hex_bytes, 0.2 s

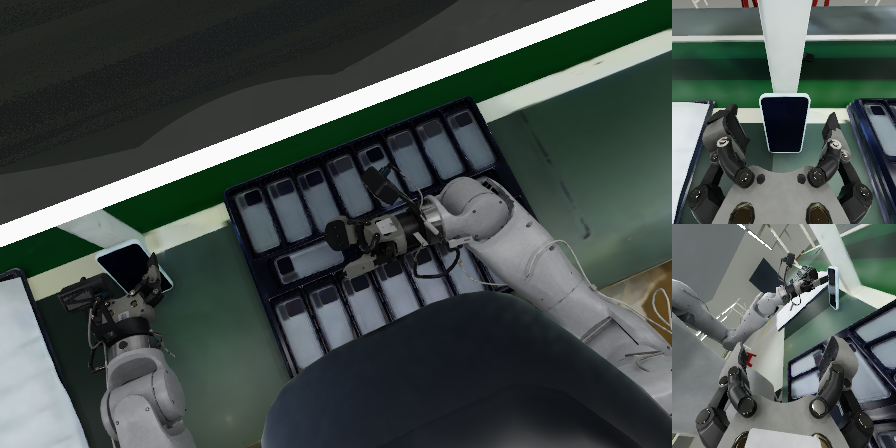R -4 798 152, -94 -6 -34, -28 70 66, 104. L -369 868 140, -37 33 87, 92 -1 40, 106. Camera 1015, 0 97 24, 100 0 0

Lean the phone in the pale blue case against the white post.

8008008008008008002389398086BD8008008001E8
